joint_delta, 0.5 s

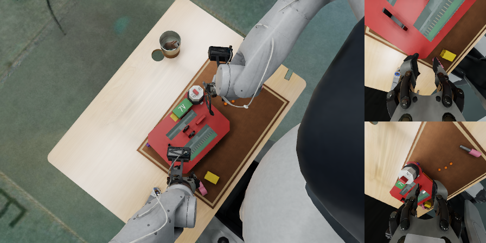R joints -4 -51 -37 -112 119 26 -56, 294 -174 154, 19 -8 -98, -80 -59 -11, 30. L joints 13 -61 50 -104 6 26 -7, 217 94 86, 14 -36 -92, -83 -55 9, 32. Camera 224 105 1109, 10 -14 -98, -80 -60 0

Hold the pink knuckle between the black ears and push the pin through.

R541578356415221548581499 L576469423487353670443499
